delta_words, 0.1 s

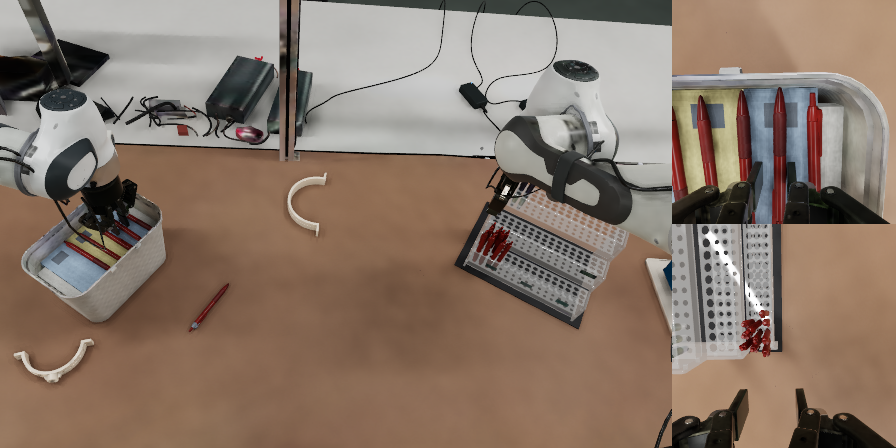R 413 832 652, -1 100 0, -49 0 -87, 44. L -386 960 635, 1 100 -1, 54 0 84, 24. Camera 1097, 7 82 57, 100 -9 0

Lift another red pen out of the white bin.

R right 0 L left 1 down 3 away 4 tipaway 1 tipleft 1 close 1
